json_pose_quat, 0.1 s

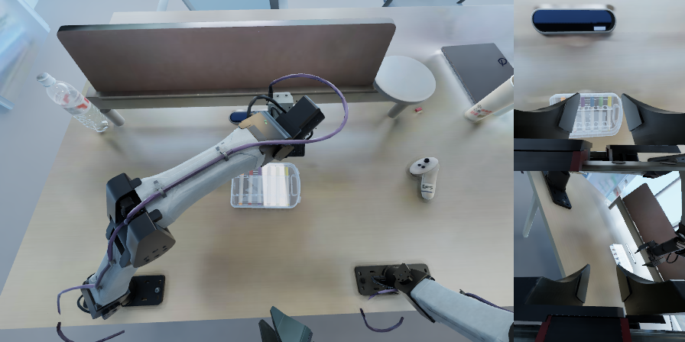R -55 -11 111, 64 76 -10, 58 -39 72, 55. L 367 -61 93, 60 -10 -79, -5 -100 8, 86. Camera 89 11 625, 36 -2 -93, -4 -100 0
{"right": {"position": [-0.055, -0.011, 0.111], "rotation": [0.022, -0.495, -0.553, -0.670], "gripper": 0.055}, "left": {"position": [0.367, -0.061, 0.093], "rotation": [0.046, 0.947, -0.012, 0.318], "gripper": 0.086}}

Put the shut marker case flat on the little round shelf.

{"right": {"position": [-0.071, -0.005, 0.122], "rotation": [-0.034, -0.446, -0.575, -0.685], "gripper": 0.061}, "left": {"position": [0.368, -0.039, 0.078], "rotation": [-0.002, 0.962, -0.035, 0.272], "gripper": 0.087}}
